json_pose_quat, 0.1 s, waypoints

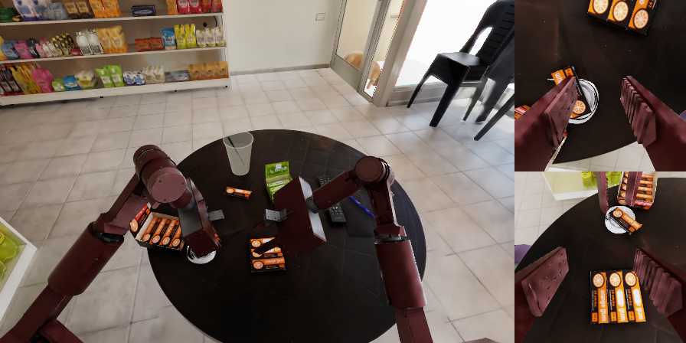R 584 -3 135, -5 70 -71, 100 5 -1, 57. L 603 117 101, 8 -24 -97, -93 -37 1, 37. Base. Camera 255 0 658, 74 0 -68, 0 -100 -1
{"right": {"position": [0.584, -0.003, 0.135], "rotation": [0.280, -0.638, -0.669, -0.257], "gripper": 0.057}, "left": {"position": [0.603, 0.117, 0.101], "rotation": [0.076, 0.822, -0.556, 0.100], "gripper": 0.037}, "base": [0.000, 0.000, 0.000]}

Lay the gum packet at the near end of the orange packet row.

{"right": {"position": [0.584, -0.003, 0.136], "rotation": [0.274, -0.639, -0.670, -0.261], "gripper": 0.055}, "left": {"position": [0.613, 0.137, 0.091], "rotation": [0.068, 0.856, -0.501, 0.108], "gripper": 0.042}}
